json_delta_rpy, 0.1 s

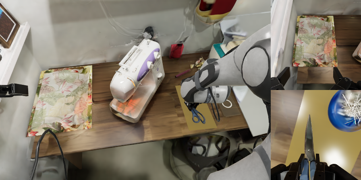R 436 -363 23, -1 0 -100, 29 -96 -1, 26. L 353 365 404, 49 0 -87, 2 -100 1, 88. Camera -7 2 867, 58 -6 -81, -12 -99 -1

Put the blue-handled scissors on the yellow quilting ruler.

{"right": {"position": {"x": -0.2, "y": -0.3, "z": -0.6}, "grip": 0.00}}
